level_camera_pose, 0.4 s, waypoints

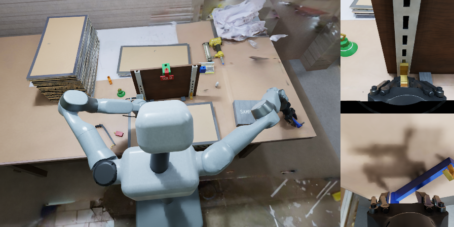R 834 1203 574, 70 64 -31, 41 -1 91, 60. L -202 1180 731, -7 77 64, 99 0 11, 16. Camera 1215, -1 88 47, 100 1 0
R709801393570564469541499591060 L450795433493577564599500511016

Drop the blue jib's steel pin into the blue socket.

R709801394570565469540499591019 L450795433493577564599500511000
